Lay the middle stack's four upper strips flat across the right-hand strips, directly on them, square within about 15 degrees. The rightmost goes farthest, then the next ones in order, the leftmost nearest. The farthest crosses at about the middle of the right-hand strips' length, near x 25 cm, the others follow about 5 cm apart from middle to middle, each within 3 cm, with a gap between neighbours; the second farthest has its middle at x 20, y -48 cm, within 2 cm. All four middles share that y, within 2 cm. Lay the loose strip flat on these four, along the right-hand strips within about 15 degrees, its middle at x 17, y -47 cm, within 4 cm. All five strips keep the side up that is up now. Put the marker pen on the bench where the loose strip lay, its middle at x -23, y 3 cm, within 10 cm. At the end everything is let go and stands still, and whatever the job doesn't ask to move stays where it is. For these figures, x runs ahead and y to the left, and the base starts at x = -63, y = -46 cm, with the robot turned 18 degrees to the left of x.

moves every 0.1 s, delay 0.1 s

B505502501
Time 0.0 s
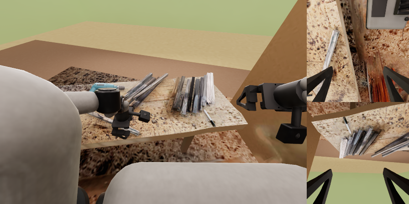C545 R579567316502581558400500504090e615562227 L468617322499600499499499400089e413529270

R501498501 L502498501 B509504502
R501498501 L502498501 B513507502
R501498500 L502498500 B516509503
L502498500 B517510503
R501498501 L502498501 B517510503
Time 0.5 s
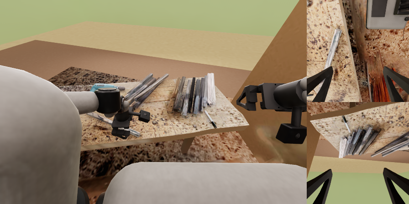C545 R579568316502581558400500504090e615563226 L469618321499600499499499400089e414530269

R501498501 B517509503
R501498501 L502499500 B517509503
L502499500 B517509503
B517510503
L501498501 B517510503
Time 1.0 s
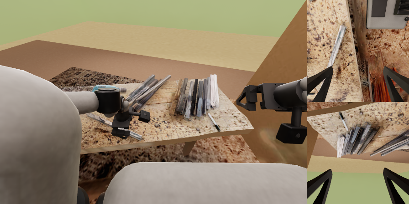C545 R581570320501581558400499503090e618565231 L471619324499600499500499400089e416532271

L501498500 B517510503
B517510503
B517509503
B517509503
B518509503
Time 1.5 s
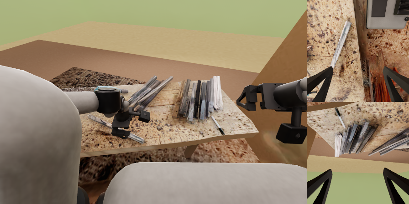C545 R582568321501581558400499503090e619564232 L471618325500600499500499400089e417530271

B517510503
B517510503
B517510503
B517510503
B518509503
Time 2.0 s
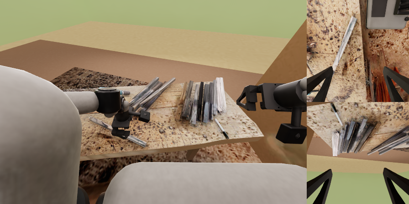C545 R581566317502581558400499504090e618561228 L471615322499600499499499400089e416527269

B518509503
B517509503
B517510503
B517510503
B517510503
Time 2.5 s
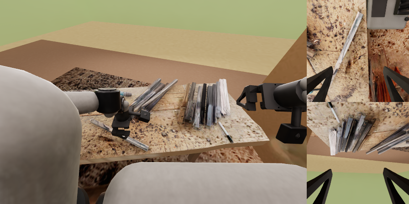C545 R577567318502581558400499504090e614562229 L467617324500600500499499400089e412529271

B517510503
B517509503
B517509503
B517509503
B517510503
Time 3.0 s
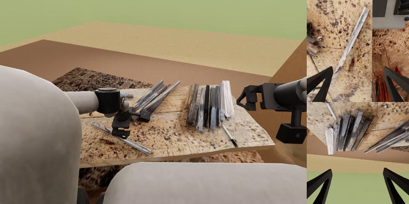C545 R580572322501581558400499503090e617567234 L470621327500600499500499400089e415534274

B517510503
B517510503
B518510503
B518509503
B518509503
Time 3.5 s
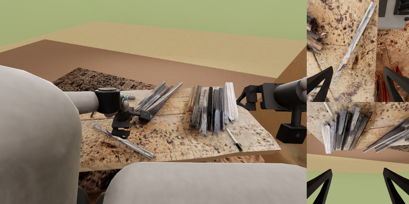C545 R581567318502581558400499504090e617562228 L470617323500600500499499400089e415529270

B517509503
B517510503
B517510503
B517510503
B517510503
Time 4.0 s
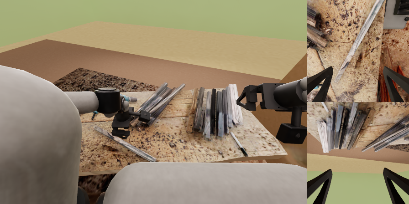C545 R579567318502581558400499504090e615563229 L469617324500600500499499400089e414529271

B517509503
B517509503
B517509503
B517510503
B517510503
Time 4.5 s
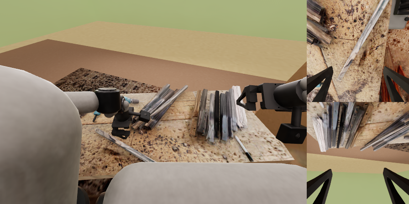C545 R578568316502581558400499505090e614563227 L467617322500600500498499400089e412530269

B517510503
B517510503
B518509503
B518509503
B518509503
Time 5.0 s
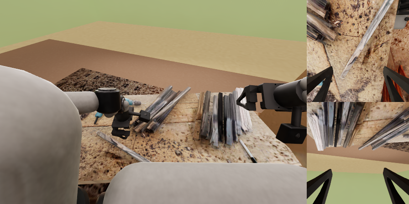C544 R580565320502581558400499504090e616561231 L469615326500600500499499400089e414527273

B517510504
B517510503
B517510503
B517509503
B517509503
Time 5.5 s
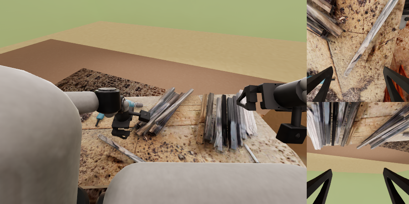C545 R579565317502581558400499504090e615560228 L468614322500600500499499400089e413527269

B517509503
B517510503
B517510503
B518510503
B518510503
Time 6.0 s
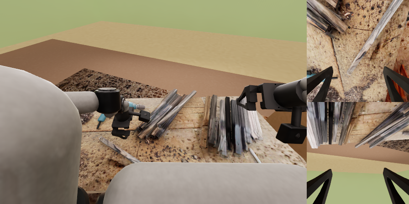C544 R581564320501581558400499503090e618560231 L470614324500600499500499400089e416526271

B518509503
B517509504
B517509503
B517510503
B517510503
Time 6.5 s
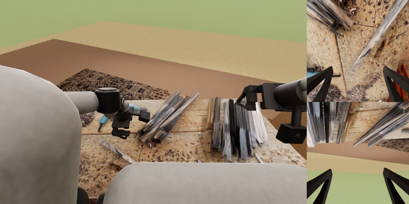C545 R580568319502581558400499504090e617563230 L470617324500600500499499400089e415530271

B517510503
B517509503
B517509503
B517509503
B517510503
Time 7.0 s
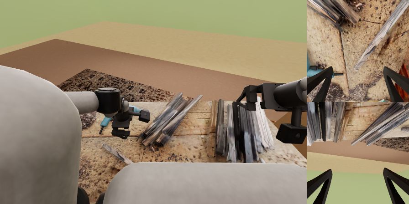C544 R580566320502581558400499504090e616561231 L469615326500600500499499400089e414528273

B517510503
B517510503
B518509503
B518509503
B518509504
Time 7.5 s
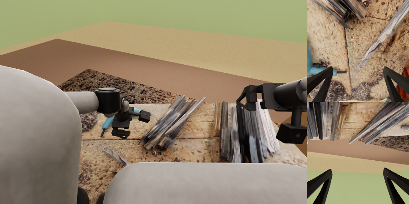C545 R584564317502581558400499504090e620559228 L473614322500600500499499400089e418526270

B517510503
B517510503
B517510503
B517509503
B517509503
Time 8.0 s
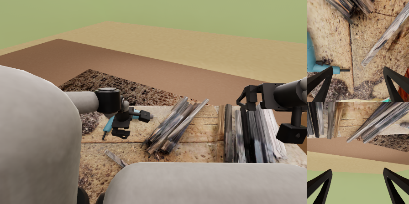C544 R579570323502581558400499504090e615565234 L468620329500600500499499400089e413532276

B517509503
B513507503
B509505501
B505503501
hold
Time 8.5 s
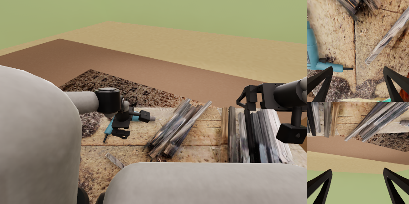C546 R579569315502581558400499504090e616564225 L469619320500600500499499400089e414531267

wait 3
Re500500500
R498500501499500502500e500500501
R496500503498500505500e501499504
R494499505498500508500e502499506
R490498507497500510500e503498508
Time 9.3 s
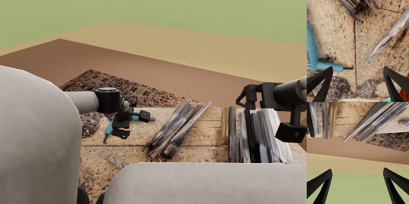C546 R579569315498583556400494504090e616564227 L469619320500600500499499400089e414531267

R488497508496500512500e504497510
R487496510495500514500e504496512
R487495512494500515500e505496513
R486495513493501517500e505495515
R485493515493502518500e505494515
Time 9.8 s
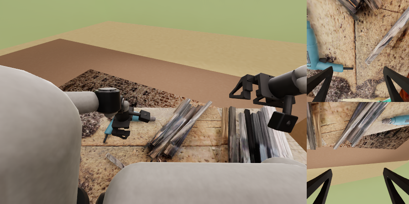C546 R573569321477585548405470508090e618563232 L469619320500600500499499400089e414531267

R485493516492502519500e505493516
R485492518491503519500e505492517
R486491520490504520500e505491518
R488491522489505520500e505489518
R490491524487507520500e504488518
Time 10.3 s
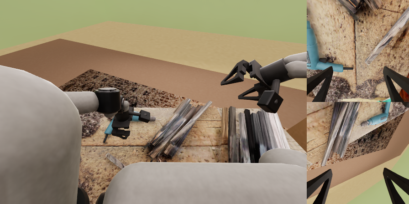C546 R566567330451579536422442522090e620559240 L469619320500600500499499400089e414531267

R492493525486508520500e504487518
R494494527486509520500e503486517
R498496529486511519500e503485516
R501499530485513517500e502483515
R505503531484515516500e502482515
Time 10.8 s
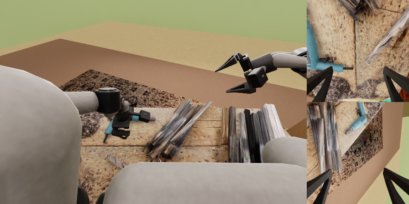C546 R564567343431567527452429552090e622553249 L469619320500600500499499400089e414531267

R509508531483516514500e501481514
R514512530482518513500e501480512
R519514528482520512500e500479510
R524518526483521510500e500478508
R530527522482522507500e499478507
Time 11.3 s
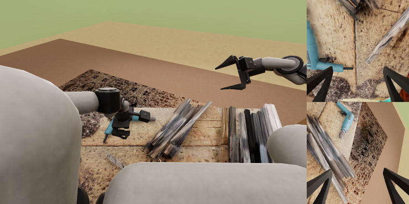C546 R572576357425559530490445583090e622544254 L469619320500600500499499400089e414531267

R535529517482523505500e499478505
R540528512483525504500e498477503
R545531505483526502500e498477501
R550539496481526500500e497478499
R554539487482526499500e497480497
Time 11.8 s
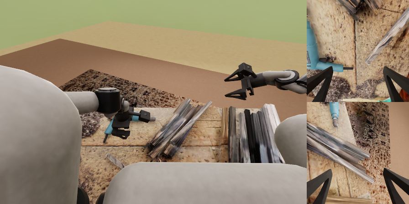C546 R593596360437567539533477592090e622534255 L469619320500600500499499400089e414531267

R556534481483526498500e496479496
R559532473483526496500e496479494
R558528467484525495500e495480492
R558528457484525494500e495481491
R557525451485524494500e495483489
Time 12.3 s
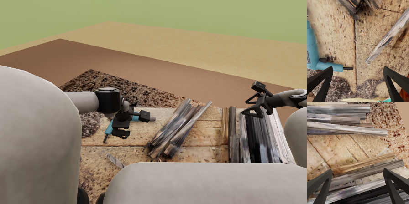C546 R621616343460583539570500571090e620524252 L469619320500600500499499400089e414531267

R554520447486523494500e495484489
R551515444486522493500e495484488
R546512440486521493500e495485488
R541510438486520493500e495487488
R536507438487519494500e495488488
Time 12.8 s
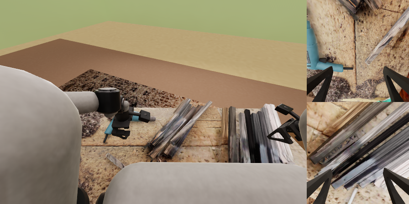C546 R645626311482595525592507539090e617517247 L469619320500600500499499400089e414531267

R531504440488517494500e495489488
R527503441489515494500e495490488
R522501445490514495500e495492489
R518499451491513496500e496493490
R515497458493511496500e496493492
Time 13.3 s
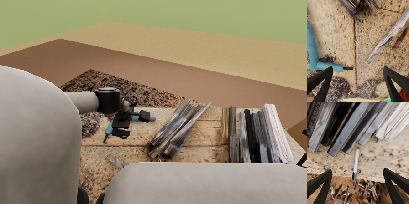C546 R657629281495600508599504513090e615513242 L469619320500600500499499400089e414531267

R511497465494508497500e497494493
R507499470494507498500e498496494
R504499477496505499500e498498496
R503498490499503499500e499498497
R501499497e500499499
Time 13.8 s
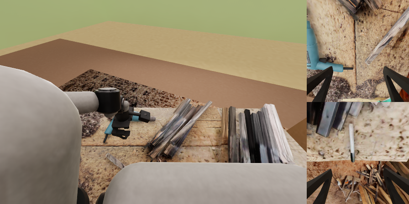C546 R660628268499600500600501503090e614511239 L469619320500600500499499400089e414531267

hold
hold
hold
hold
hold
hold
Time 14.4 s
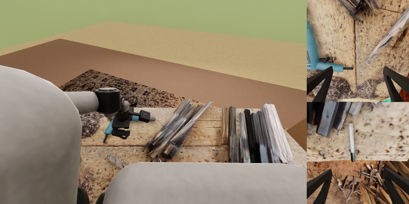C546 R660628268499600500600501502090e614512239 L469619320500600500499499400089e414531267

R499506499500500500460
R498512499500500500460
R495529496500499500464
R489545495500498501484
R484558490498497502500
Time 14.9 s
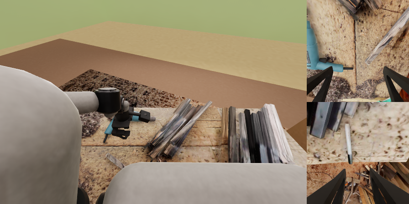C546 R661637267501600501600499502039e615517242 L469619320500600500499499400089e414531267

R484561491499497502500
R487554494
R489546494
R494534498
R497527501
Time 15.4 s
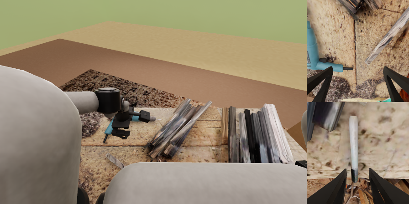C546 R657660263500600499600500504039e619532249 L469619320500600500499499400089e414531267

R497520503
R496517502
R496513501
R498510501
R498506502500500500462
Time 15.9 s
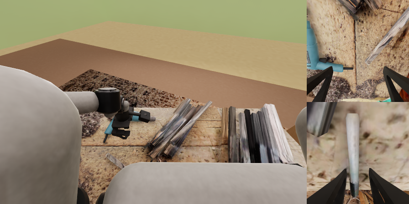C546 R657667263500600499600500505039e619539252 L469619320500600500499499400089e414531267

R498503502500500500462
R498501503500500500476
R498501502501499500488
R498501502500500501487
R497501501500500501487
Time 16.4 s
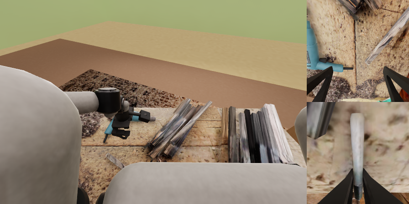C546 R657668264500600499600500505015e619539252 L469619320500600500499499400089e414531267

R498501502500500501487
R497495501
R497488501
R496474501
R499461500
R501459501
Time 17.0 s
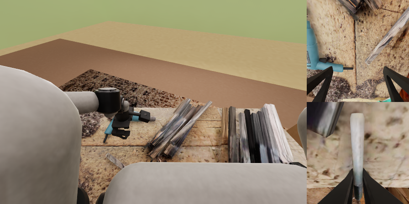C546 R656660264500600499600500504015e619534250 L469619320500600500499499400089e414531267

R501463501
R498475500
R496485498
R496494499
R494499499
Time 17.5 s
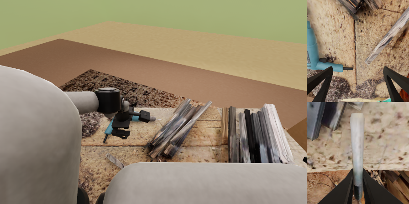C546 R657648265501600500600499503015e617523246 L469619320500600500499499400089e414531267

R495500499
R495501499
R495501499
R495501499
R495501499
R495501499
R496500499
R498500500
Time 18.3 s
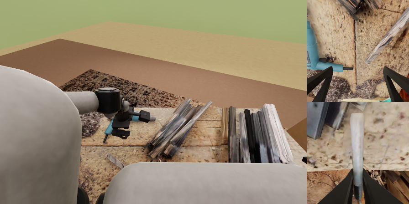C546 R656648264500600500600500504015e617523245 L469619320500600500499499400089e414531266

hold
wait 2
R496500501500496500490 L494497499
R491500502500493500490 L487494497
R479500506501486500490 L469485493
R473499510501481500490 L455478491
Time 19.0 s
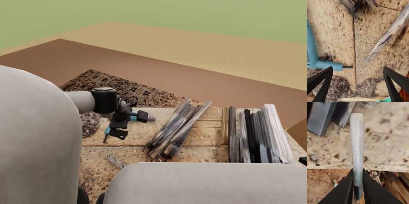C546 R652649264499600498599501514015e617522245 L465617318501600499497499400089e413525260

R464499515502474499490 L439471489e502450444
R460498518502470499490 L432468486e509453439
R456499518502469500490 L428466486501498501500
R457498518502469500490 L427464488502498502500
R458498516501470499490 L429467483
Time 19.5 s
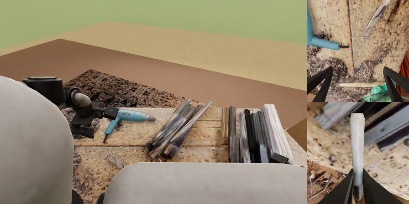C546 R631649272499600499578502562015e616519243 L435602311500600500496500400089e416508236

R457499515501470499490 L430467483
R456499517501469500490 L434467485
R454499517501469501490 L439470485
R453500516500469501490 L452476488
R453500515500469501490 L460480490
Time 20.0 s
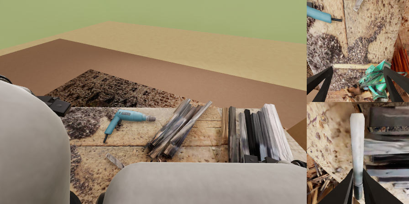C546 R608648279501600499529501596015e616520243 L402587304499600500498500400089e421502223

R452500514500468501490 L475486494
R452500513500468501490 L484491496
R452500511500469501490 L493496497
R452500511500469501490 L498497499
R452499511501469501490 L499498500
